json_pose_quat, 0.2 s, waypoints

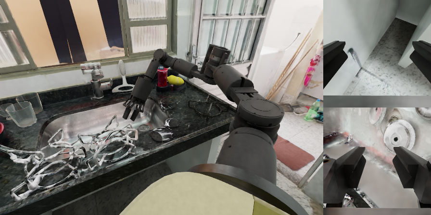R 558 -479 -9, 14 61 -78, -18 -76 -62, 38. L 602 415 -353, 74 2 -67, 1 -100 -2, 78. Base. Head -57 32. Camera 87 -43 438, 46 -71 -53, -84 -54 0
{"right": {"position": [0.558, -0.479, -0.009], "rotation": [0.327, -0.938, 0.107, -0.037], "gripper": 0.038}, "left": {"position": [0.602, 0.415, -0.353], "rotation": [0.009, -0.915, -0.001, -0.404], "gripper": 0.078}, "base": [0.000, 0.000, 0.000], "head": [-1.000, 0.561]}

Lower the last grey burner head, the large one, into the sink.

{"right": {"position": [0.560, -0.477, 0.077], "rotation": [0.324, -0.939, 0.104, -0.039], "gripper": 0.039}, "left": {"position": [0.602, 0.416, -0.353], "rotation": [0.008, -0.915, -0.002, -0.403]}, "head": [-0.993, 0.560]}
